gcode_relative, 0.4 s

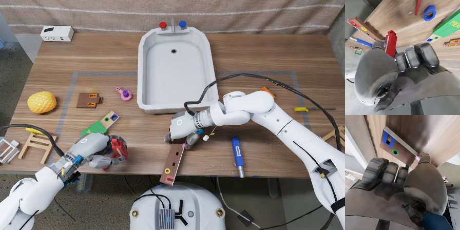R 450 -11 40, 1 -2 -100, -34 -94 2, 45, tips -53 -135 235, -51 -192 235, -20 -142 134, 1 -143 131, 21 -149 123. L 386 178 124, -1 -51 -86, 100 -1 -1, 17, tips -62 152 217, -63 179 218, -32 149 122, -11 151 120, 9 156 112. Camera 158 9 845, 46 1 -89, -1 -100 -1

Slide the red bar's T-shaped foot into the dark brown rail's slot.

T1 G91 G1 X-4.7 Y-3.7 Z-2.3 A0.2 B-0.1 C-15.5 S0.0
T2 G91 G1 X0.0 Y0.0 Z0.0 A0.0 B0.0 C0.0 S0.0
